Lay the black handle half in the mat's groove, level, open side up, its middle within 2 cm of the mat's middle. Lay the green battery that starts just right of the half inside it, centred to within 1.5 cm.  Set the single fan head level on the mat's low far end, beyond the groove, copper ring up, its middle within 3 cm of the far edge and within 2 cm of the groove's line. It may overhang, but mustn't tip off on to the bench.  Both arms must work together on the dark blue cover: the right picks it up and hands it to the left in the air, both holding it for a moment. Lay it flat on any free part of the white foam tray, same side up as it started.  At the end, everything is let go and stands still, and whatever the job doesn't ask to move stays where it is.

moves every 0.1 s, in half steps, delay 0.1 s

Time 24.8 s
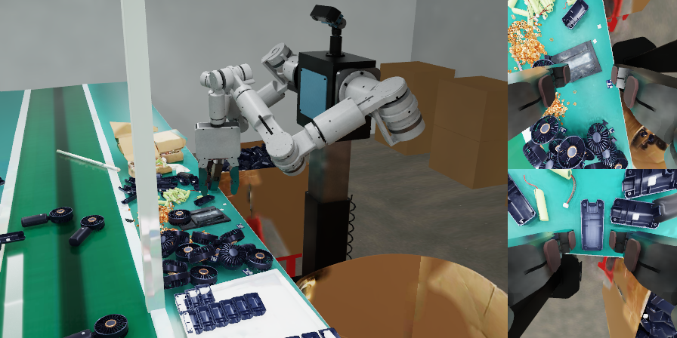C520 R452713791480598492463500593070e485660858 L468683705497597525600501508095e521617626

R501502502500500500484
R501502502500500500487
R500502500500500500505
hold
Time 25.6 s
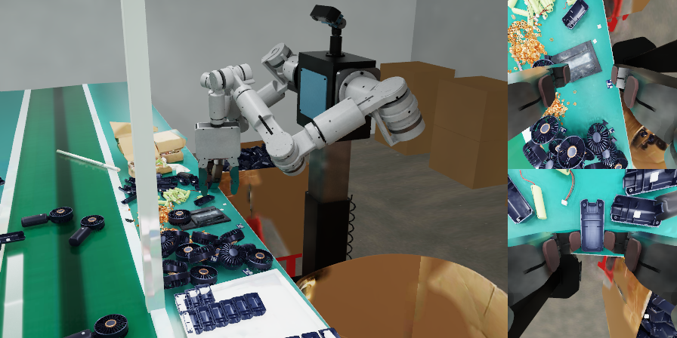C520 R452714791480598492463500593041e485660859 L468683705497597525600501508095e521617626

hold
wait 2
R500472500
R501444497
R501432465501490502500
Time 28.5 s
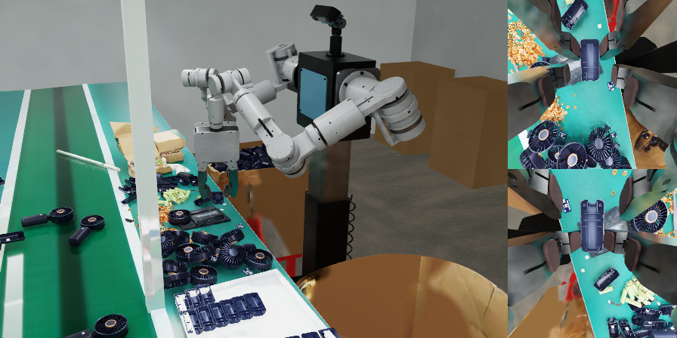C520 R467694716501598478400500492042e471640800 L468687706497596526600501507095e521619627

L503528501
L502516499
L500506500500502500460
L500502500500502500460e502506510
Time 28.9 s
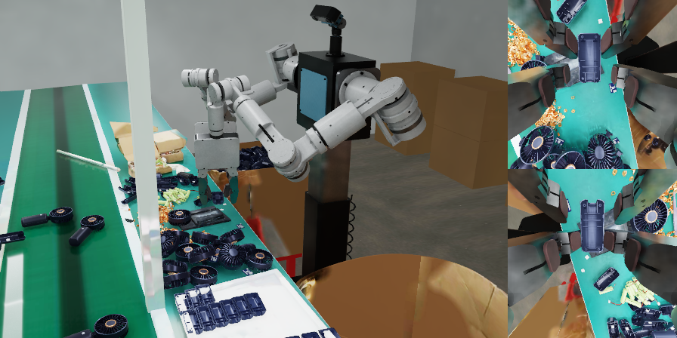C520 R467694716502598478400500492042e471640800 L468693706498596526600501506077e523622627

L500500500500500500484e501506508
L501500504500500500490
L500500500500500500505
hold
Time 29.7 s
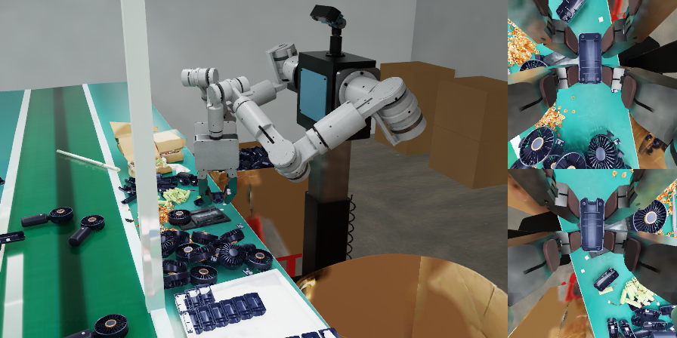C520 R466694716502597478400500492042e471640800 L467694706498597526600501506042e523623627

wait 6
R500500500500500500535
R500500500500502500535
R500500500500500500509
hold
hold
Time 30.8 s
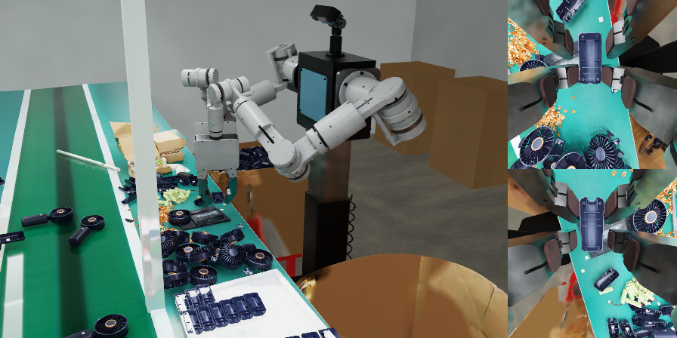C520 R466694716501597478400500492070e471640800 L467694706498597526600501506042e523623627

R500500500500500500505
hold
hold
hold
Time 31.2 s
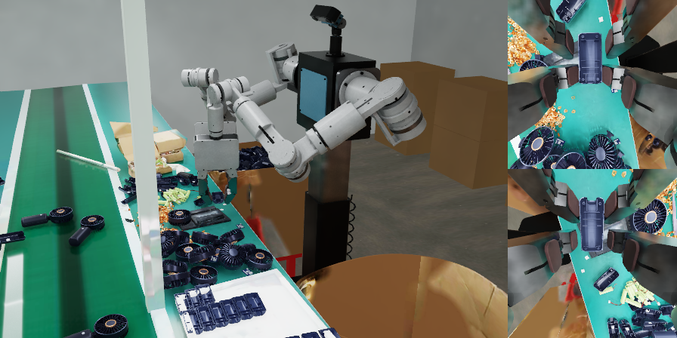C520 R466694716501597478400500492071e471640800 L467694706498597526600501506042e523623627

hold
hold
hold
hold
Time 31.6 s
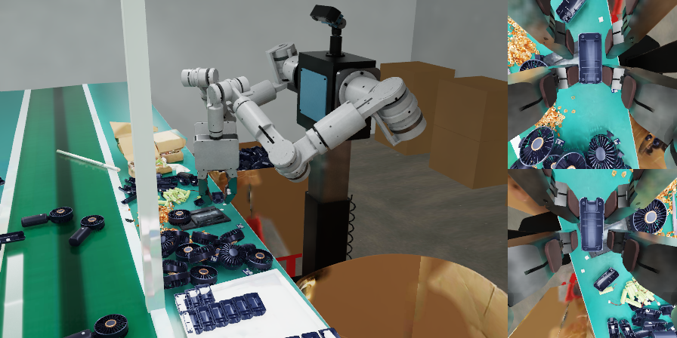C520 R466694716501597478400500492071e471640800 L467694706498597526600501506042e523623627

hold
hold
hold
R500500500500500500505
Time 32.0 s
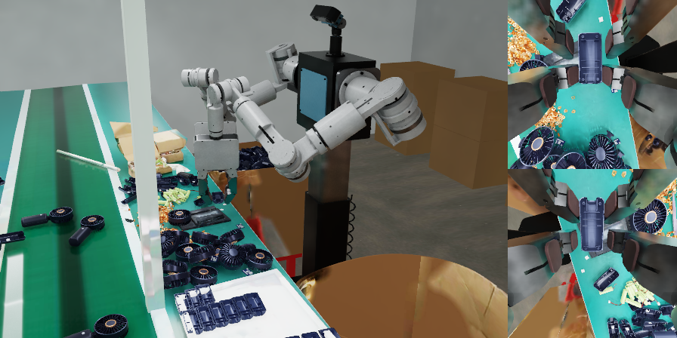C520 R466694716501597478400500492072e471640800 L467694706498597526600501506042e523623627

hold
hold
hold
hold
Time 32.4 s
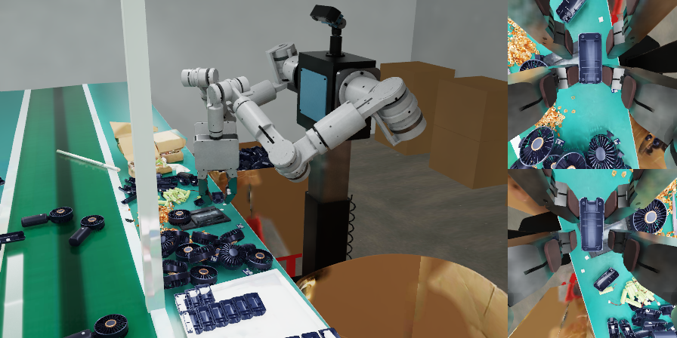C520 R466694716501597478400500492074e471640800 L467694706498597526600501506042e523623627

hold
hold
hold
hold
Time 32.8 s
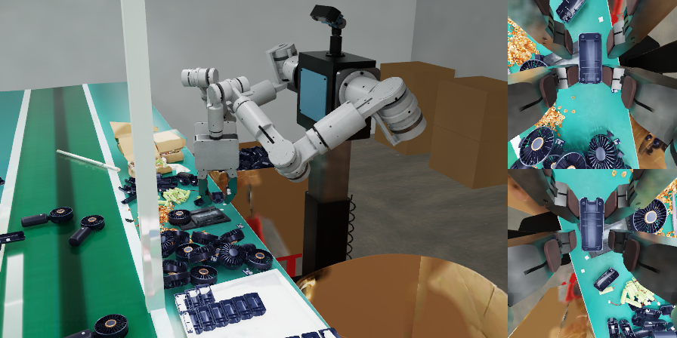C520 R466694716501597478400500492074e471640800 L467694706498597526600501506042e523623627

hold
hold
hold
hold
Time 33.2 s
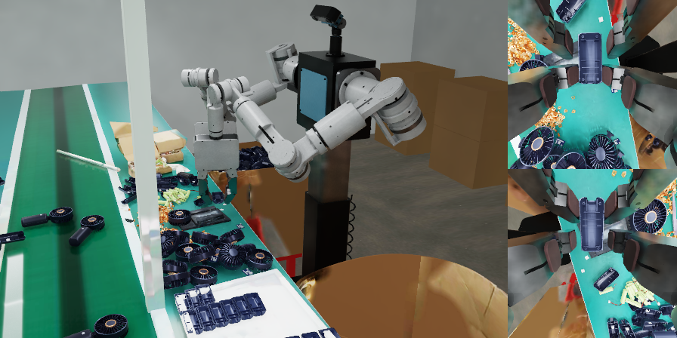C520 R466694716501597478400500492072e471640800 L467694706498597526600501506042e523623627

hold
hold
hold
hold
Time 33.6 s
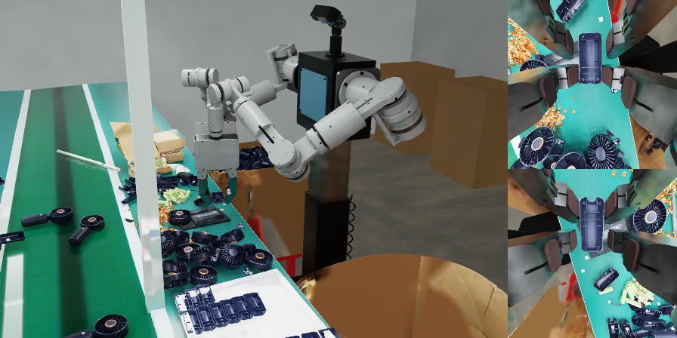C520 R466694716501597478400500492071e471640800 L467694706498597526600501506042e523623627

hold
hold
hold
hold
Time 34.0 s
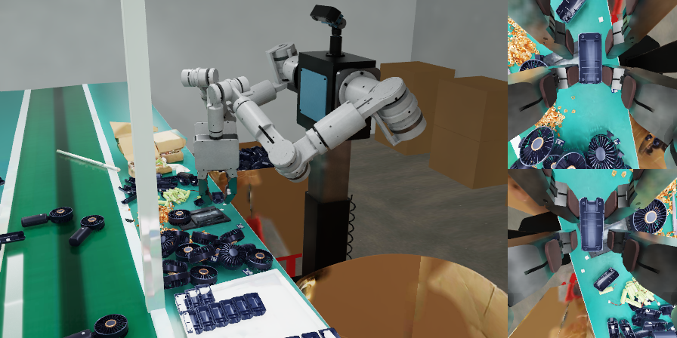C520 R466694716501597478400500492071e471640800 L467694706498597526600501506042e523623627

hold
hold
hold
hold
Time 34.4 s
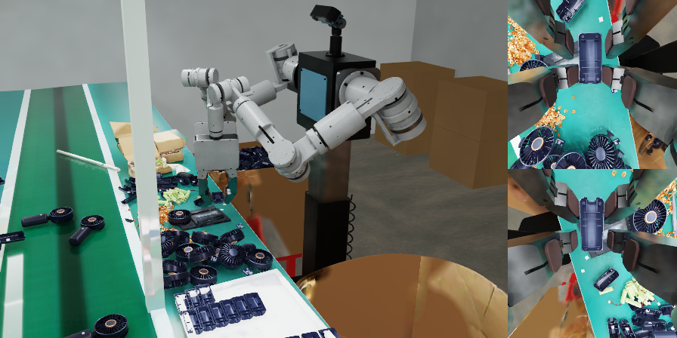C520 R466694716501597478400500492072e471640800 L467694706498597526600501506042e523624627

hold
R498498527 L504494471
R493496554500502500500 L505488440
R472498571506526498507 L511484412498502501500
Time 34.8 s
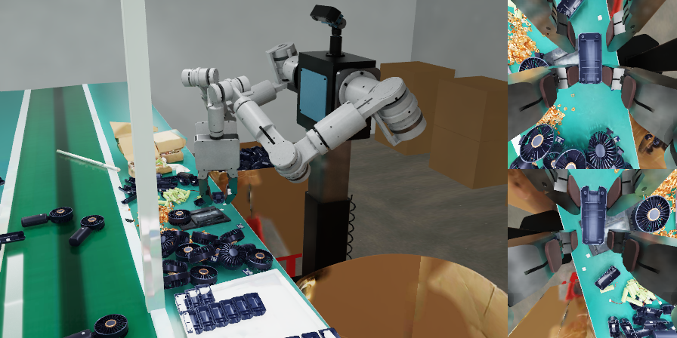C520 R467694720502598478400500492073e471641802 L468693702498596526600501506042e524624624

R456502579509548495500e511520513 L517478395497504499500
R441504579511566496500e514518503 L522474375497508499500
R433504576513580495506 L526470363496510501500
R437516565512568498500 L528468358496508501500
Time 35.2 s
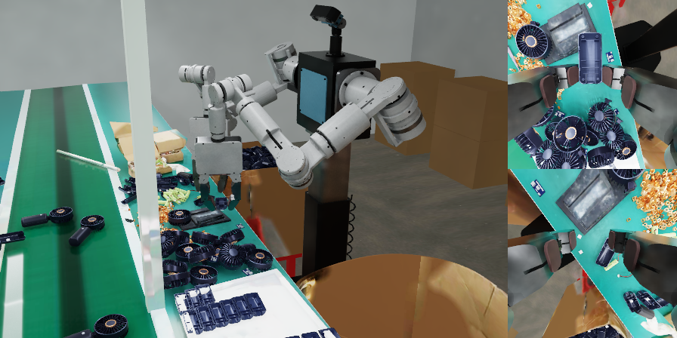C520 R456695737497599486405502533076e472644806 L473688678499597524600500501042e528623609

R445530558508554499500 L528468358496508501500e536492428
R472540532504528499500e521530511 L531476359498508501500e541496430
R495548508e529536504 L536482361497508499500
R504536499 L542488359
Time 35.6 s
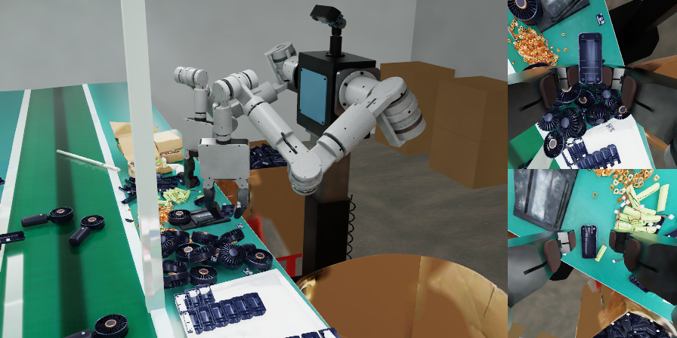C520 R446701747494600493421500562077e473647809 L479682648500598522600501493042e537621592

R503518501 L544492360500502500500
R501506502 L549502361
L553508361
Re512506491 L556514362502500499500
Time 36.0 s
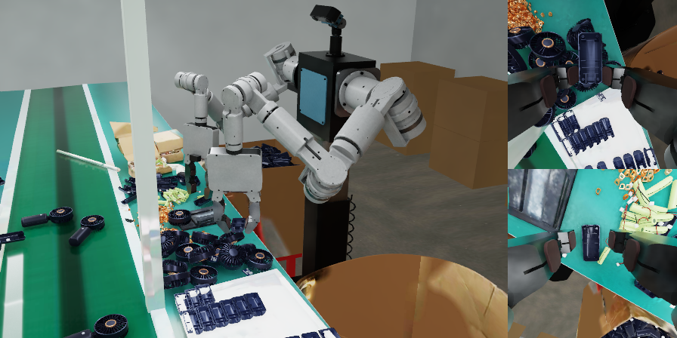C520 R446705746495600492421501562075e475650809 L489681618501598521600502490042e551619576

Re513508489 L558518363
R503500497 L561520365502496499500
L560522367
L560520367504496499500
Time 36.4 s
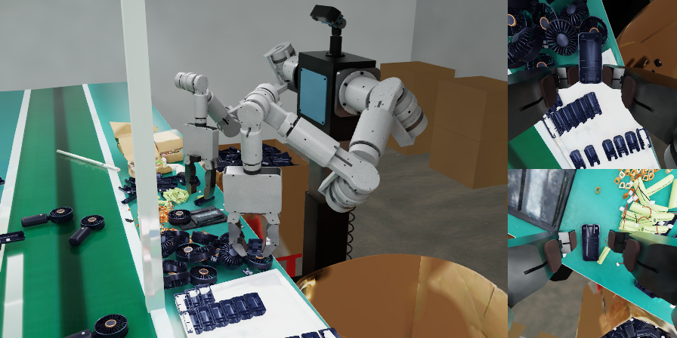C520 R446705747495600493421501562074e476650808 L502684588501597522599501489042e568618564

L561520365
L560526367
Re513508489 L556534375502496499500
Re513508489 L545546401
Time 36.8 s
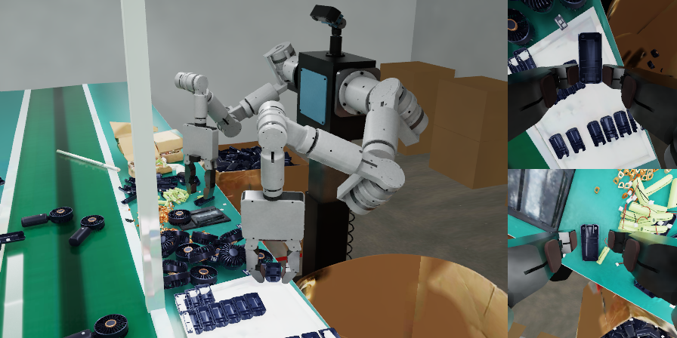C520 R446705747495600493421500562076e476651808 L514690561501597525599502490042e581615558

R503500497 L534558427
L520548458
L512532480
L506516493
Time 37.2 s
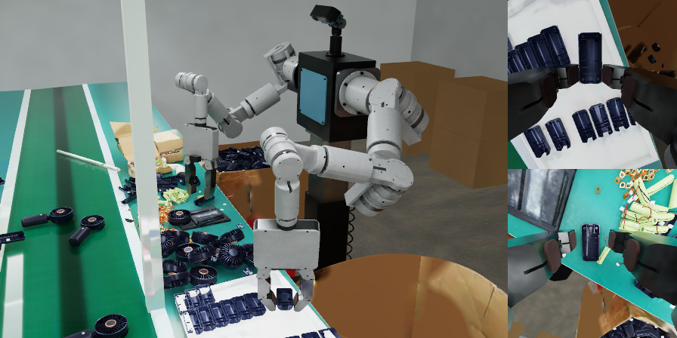C520 R446705747495600493421501561077e477651807 L520700547501597526600502492042e585615557

hold
Le491504504
R500500500500500500505 Le491504504
hold
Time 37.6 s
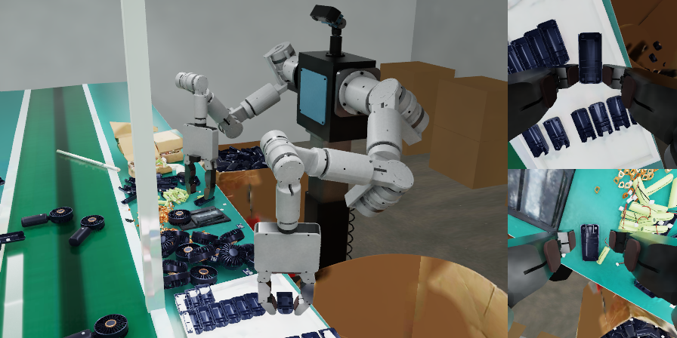C520 R446705747495600493421500562077e478651807 L520701546500597525600502492042e585615557

hold
hold
hold
hold
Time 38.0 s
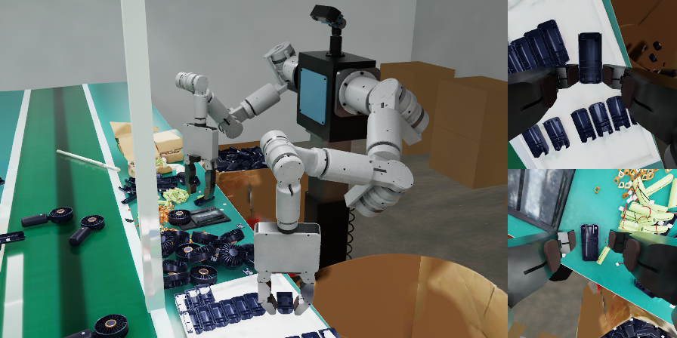C520 R446705747495600493421500562076e478651807 L520701546500597525600502492042e585615557

hold
hold
hold
hold
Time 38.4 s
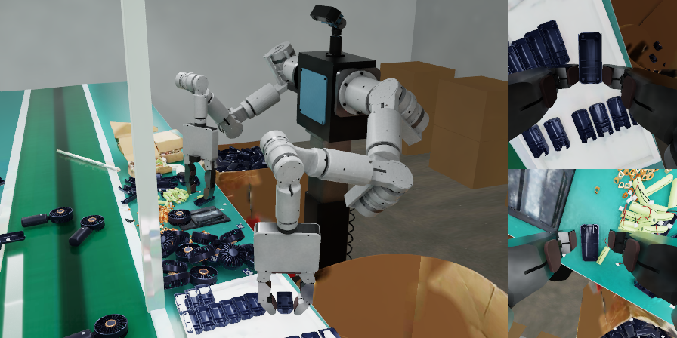C520 R446705747495600493421500562075e478651807 L520701546500597525600502492042e585616557

hold
hold
hold
hold
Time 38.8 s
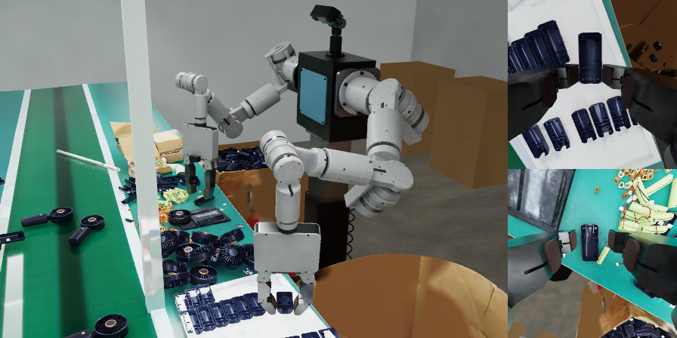C520 R446705747495600493421500562075e478651807 L520701546500597525600502492042e585616557

hold
hold
hold
hold
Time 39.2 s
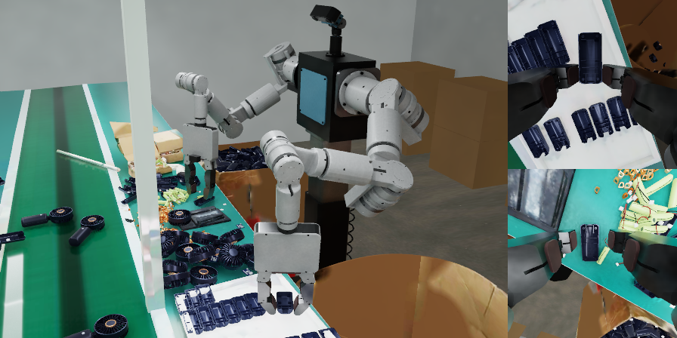C520 R446705747495600493421500562076e478651807 L520701546500597525600502492042e585616557

hold
hold
hold
hold
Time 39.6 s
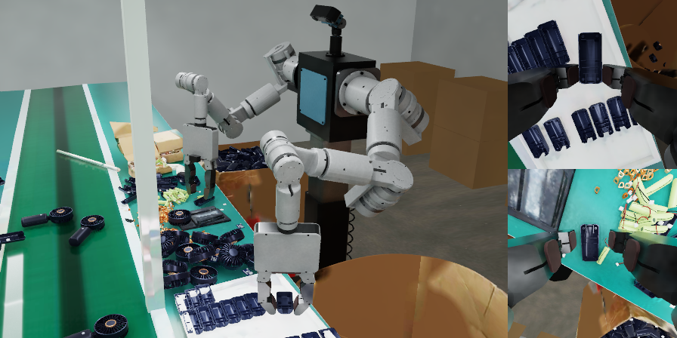C520 R446705747495600493421500562077e478651807 L520701546500597525600502492042e585616557

hold
hold
hold
hold
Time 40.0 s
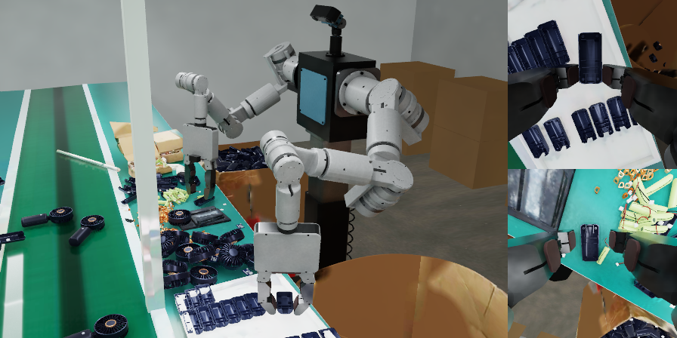C520 R446705747495600493421500562078e478651807 L520701546500597525600502492042e585616557

hold
hold
hold
hold
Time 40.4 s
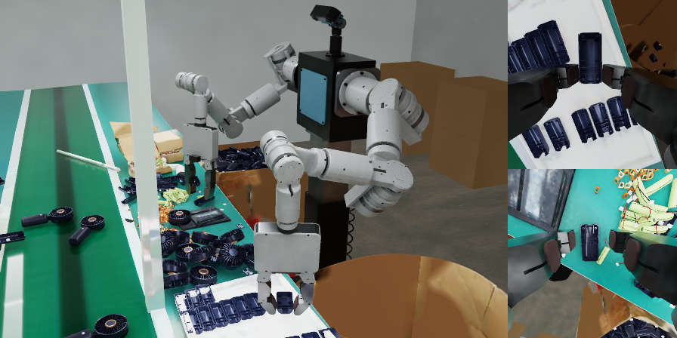C520 R446705747495600493421500562077e478651807 L520701546500597525600502492042e585616557

hold
hold
hold
hold
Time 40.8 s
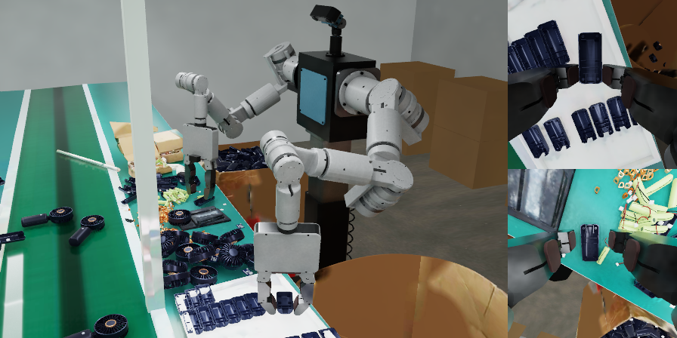C520 R446705747495600493421500562076e478651807 L520701546500597525600502492042e585616557

hold
hold
hold
hold
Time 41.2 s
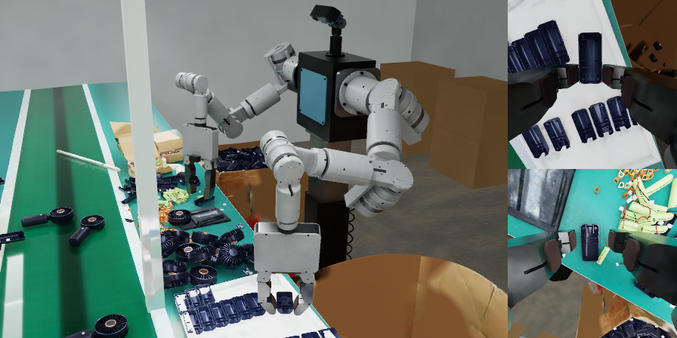C520 R446705747495600493421500562075e478651807 L520701546500597525600502492042e585616557

hold
hold
hold
hold
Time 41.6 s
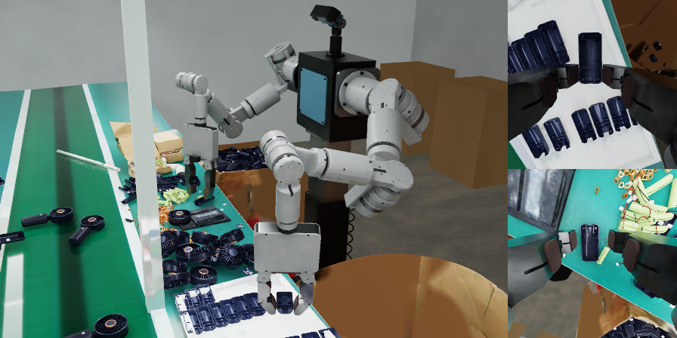C520 R446705747495600493421500562075e478651807 L520701546500597525600502492042e585616557

hold
hold
hold
hold
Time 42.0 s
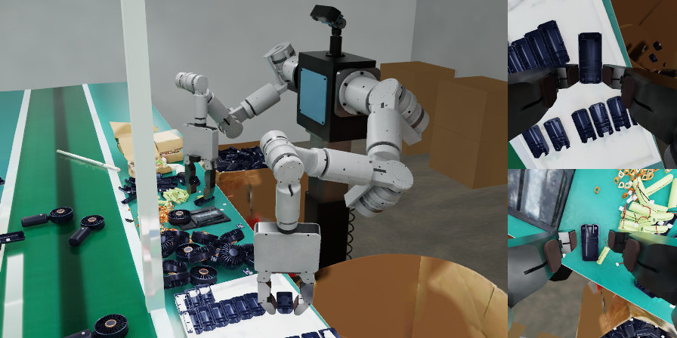C520 R446705747495600493421500562076e478651807 L520701546500597525600502492042e585616557

hold
hold
hold
hold
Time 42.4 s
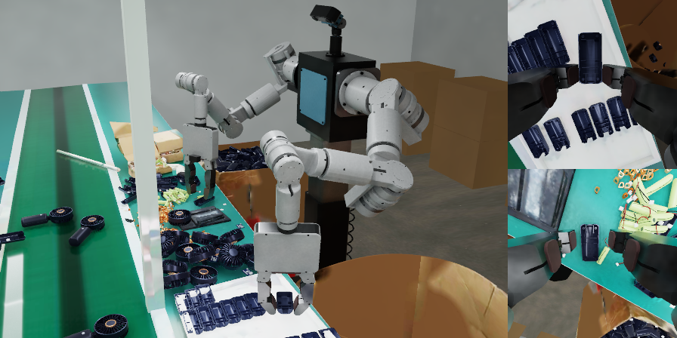C520 R446705747495600493421500562077e478651807 L520701546500597525600502492042e585615557

L505516496508500499500
L512532491516500498500
L509530495510500498500
L500524500
